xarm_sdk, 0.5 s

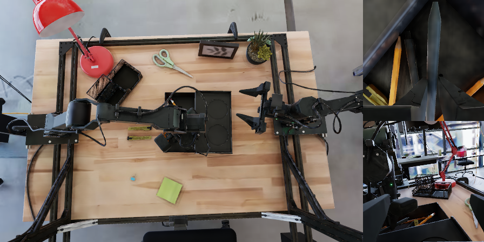R 32 -223 203, 24 97 4, 96 -24 -11, 80. L -41 -17 49, -8 -14 -99, -61 79 -6, 9. Camera -155 -13 970, 17 -1 -98, -4 -100 0
right.set_servo_cartesian([32.3, -222.5, 202.7, -69.2, -83.0, -34.8])
right.set_gripper_position(850)
left.set_servo_cartesian([-41.3, -17.4, 49.2, -176.5, -8.6, -142.8])
left.set_gripper_position(95)

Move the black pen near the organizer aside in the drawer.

right.set_servo_cartesian([32.4, -222.5, 202.5, -69.9, -83.1, -34.1])
left.set_servo_cartesian([-51.8, -16.6, 26.4, -173.2, 3.0, -143.4])
left.set_gripper_position(0)
